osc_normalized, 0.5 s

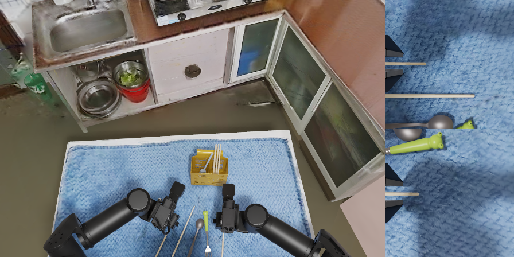R 332 -95 42, 2 1 -100, -6 -100 -1, 18. L 332 123 66, 4 -2 -100, -39 -92 0, 17. Camera 67 10 1285, 50 2 -87, 3 -100 -1

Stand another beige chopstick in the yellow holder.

[0.017, 0.002, -0.146, -0.008, 0.015, 0.001, 0.65, 0.000, 0.000, 0.000, 0.000, 0.000, 0.000, 0.65]
